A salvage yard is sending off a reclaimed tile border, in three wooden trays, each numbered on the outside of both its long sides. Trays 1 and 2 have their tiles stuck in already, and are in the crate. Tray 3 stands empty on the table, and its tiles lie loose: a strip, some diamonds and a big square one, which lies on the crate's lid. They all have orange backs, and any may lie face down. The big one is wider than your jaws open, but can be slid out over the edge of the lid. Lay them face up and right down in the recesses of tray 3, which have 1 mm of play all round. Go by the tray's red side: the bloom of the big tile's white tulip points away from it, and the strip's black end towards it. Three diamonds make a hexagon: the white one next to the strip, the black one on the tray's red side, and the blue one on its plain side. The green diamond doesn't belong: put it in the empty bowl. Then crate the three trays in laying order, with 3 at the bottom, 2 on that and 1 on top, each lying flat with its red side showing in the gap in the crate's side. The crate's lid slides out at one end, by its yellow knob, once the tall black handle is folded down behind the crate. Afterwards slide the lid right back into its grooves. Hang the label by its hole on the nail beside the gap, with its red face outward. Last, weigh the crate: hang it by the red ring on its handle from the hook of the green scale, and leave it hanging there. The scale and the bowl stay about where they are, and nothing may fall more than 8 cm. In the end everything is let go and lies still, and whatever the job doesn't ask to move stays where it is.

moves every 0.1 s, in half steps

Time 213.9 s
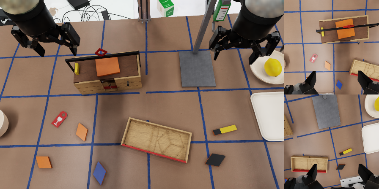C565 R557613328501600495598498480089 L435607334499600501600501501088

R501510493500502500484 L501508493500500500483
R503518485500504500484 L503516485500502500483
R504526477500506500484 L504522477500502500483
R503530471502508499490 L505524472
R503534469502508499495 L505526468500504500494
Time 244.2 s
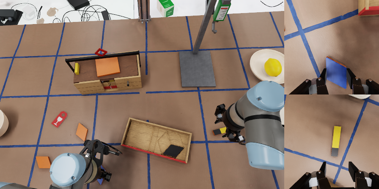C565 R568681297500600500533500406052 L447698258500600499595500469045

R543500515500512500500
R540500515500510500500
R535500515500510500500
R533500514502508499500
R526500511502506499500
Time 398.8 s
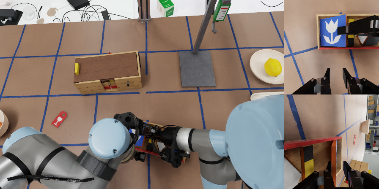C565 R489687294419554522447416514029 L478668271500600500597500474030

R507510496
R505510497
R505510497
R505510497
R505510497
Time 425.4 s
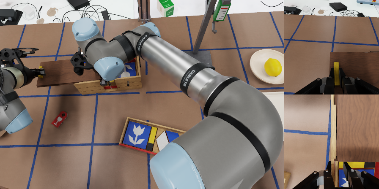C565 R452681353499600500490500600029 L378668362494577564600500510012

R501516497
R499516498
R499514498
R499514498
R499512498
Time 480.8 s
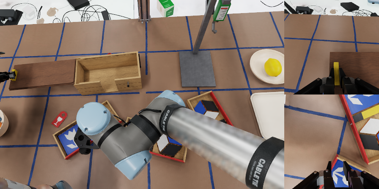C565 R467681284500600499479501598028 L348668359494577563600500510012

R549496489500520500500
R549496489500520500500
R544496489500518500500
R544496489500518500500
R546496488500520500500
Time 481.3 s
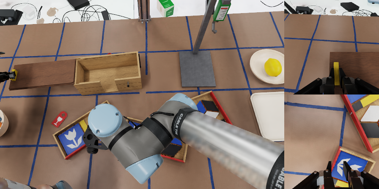C565 R474680282500600499490501600028 L348668359494577563600500510012

R546496488500520500500
R549494489501520502500
R549494489501520502500
R549494489500520500500
R544496489500520500500
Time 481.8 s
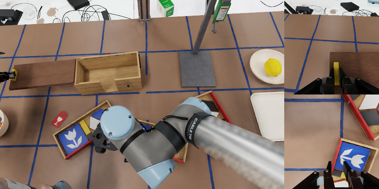C565 R481679281500600500500500600028 L348668359494577563600500510012

R544496489500520500500
R546496488500520500500
R546496488500520500500
R546496488500518500500
R544496489500518500500
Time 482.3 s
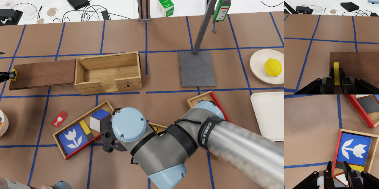C565 R487679279500600499510501600028 L348668359494577563600500510012

R543496490500516500500
R538498491500516500500
R535498492500514500500
R530498493500514500500
R524502494500510500500
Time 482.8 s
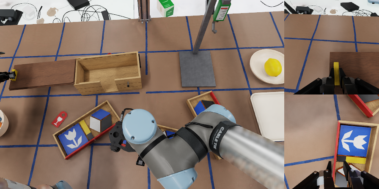C565 R493678278500600499518501598028 L348668359494577563600500510012

R519508494500508500500
R516512496500508500500
R514514497500506500500
R512514498
R511512496500504500500
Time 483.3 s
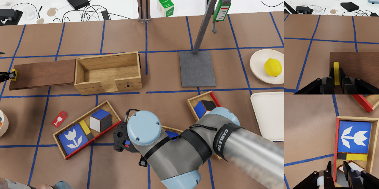C565 R496680278500600499522501598028 L348668359494577563600500510012

R510512497
R510512497500504500500
R508510498
R508510498
R508510498
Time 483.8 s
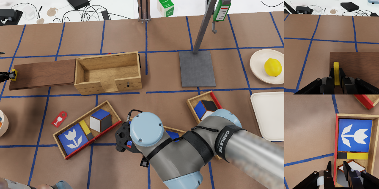C565 R497681277500600499523501597028 L348668359494577563600500510012

R507510496500504500500
R505510497
R505508497
R505508497
R506508499
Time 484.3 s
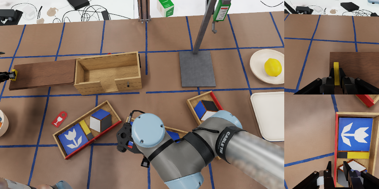C565 R498682277500600500524500597028 L348668359494577563600500510012

R506508499
R506508499500502500500
R506508499
R505508497
R505508497
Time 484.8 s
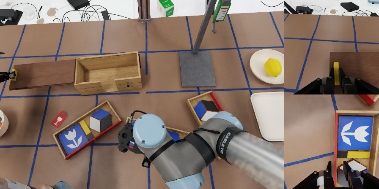C565 R498683277500600500525500597028 L348668359494577563600500510012

R504506498
R504504498
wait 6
R500508500
R497516499500502500500
R497524499
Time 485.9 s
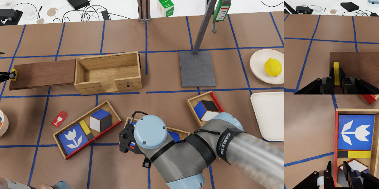C565 R499685277500600500526500597028 L348668359494577563600500510012

R497528499
R499528498
R498526496
R498524496
R499522498
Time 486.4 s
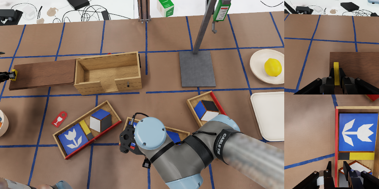C565 R499688277500600500526500596028 L348668359494577563600500510012

R499520498
R499518498
R499516498
R499514498
R497514499
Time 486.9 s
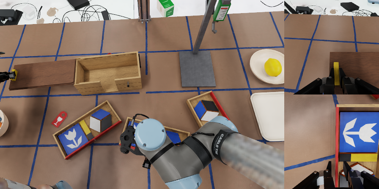C565 R499691277500600500526500596028 L348668359494577563600500510012

R497512499
R497510499
R499510498
R499508498
R499508498
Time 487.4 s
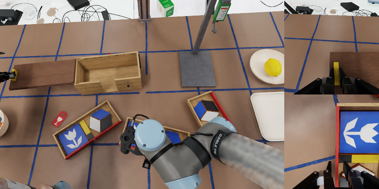C565 R499693277500600500526500596028 L348668359494577563600500510012

R499508498
R499508498
R499510498
R499510498
R499510498
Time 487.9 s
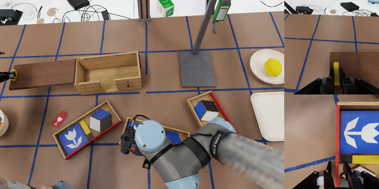C565 R499694276500600500526500596028 L348668359494577563600500510012

R499508498
R499506498
R499506498
R498504501500500500472
R498504501500500500472
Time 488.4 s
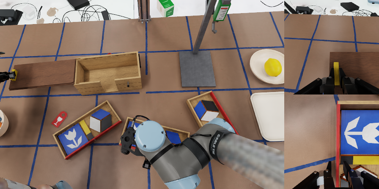C565 R499695276500600500526500596028 L348668359494577563600500510012

R498502501500500500472
hold
R500500500500500500485
R500498500500500500494
R500498500500500500494
R500498500500500500494
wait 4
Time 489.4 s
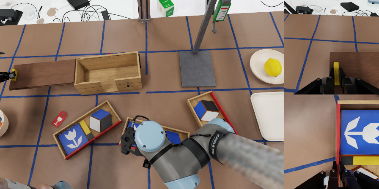C565 R499695276500600499526501596007 L348668359494577563600500510012

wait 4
R498488501
R498476501
R500466500
R500468500
R497464504
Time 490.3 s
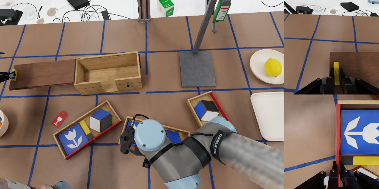C565 R499692276500600500526500596007 L348668359494577563600500510012

R497462506
R494458510
R492456511500498500494
R493454513
R492454514
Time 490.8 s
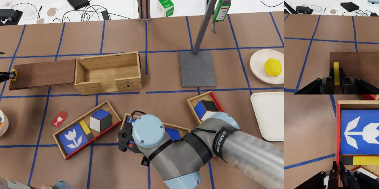C565 R498686278500600500526500597007 L348668359494577563600500510012

R488462520500496500494
R485468527
R481474533500494500494
R479478537
R480482538
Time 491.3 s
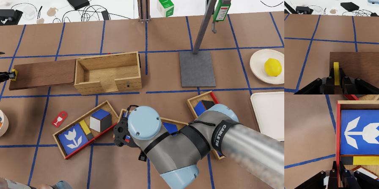C565 R495680282500600500524500597007 L348668359494577563600500510012

R478484539500494500494
R478484539
R481486536
R481486536499494498494
R479486537
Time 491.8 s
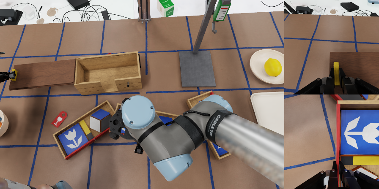C565 R492678287500600500521500598007 L348668359494577563600500510012

R479486537
R478486539499494498494
R478486539
R479486541500494500494
R477486542
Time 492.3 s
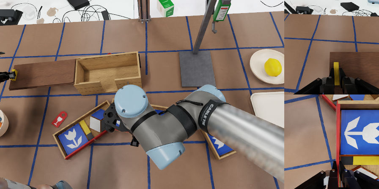C565 R488675293500600500519500598007 L348668359494577563600500510012

R479486541500494500494
R478486539
R478486539500494500494
R478486539
R476486540499494498494
